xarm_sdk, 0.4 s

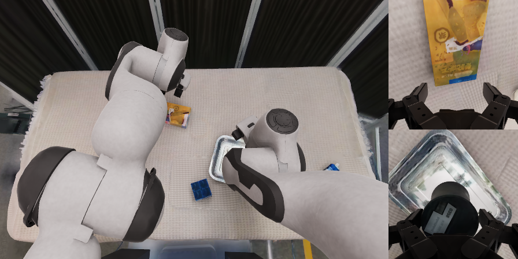R 423 -227 87, -1 0 -100, 56 -83 0, 85. L 653 122 66, -17 31 -94, -94 23 24, 84. Camera 229 -46 854, 36 2 -93, 2 -100 -1
right.set_servo_cartesian([423.0, -227.4, 86.6, -179.8, 0.4, 33.8])
right.set_gripper_position(850)
left.set_servo_cartesian([652.6, 122.4, 66.2, 165.4, 14.5, -107.7])
left.set_gripper_position(845)

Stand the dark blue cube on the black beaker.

right.set_servo_cartesian([422.1, -227.6, 85.6, -179.9, 0.4, 33.8])
left.set_servo_cartesian([653.5, 123.4, 64.8, 165.2, 14.3, -107.5])
left.set_gripper_position(848)
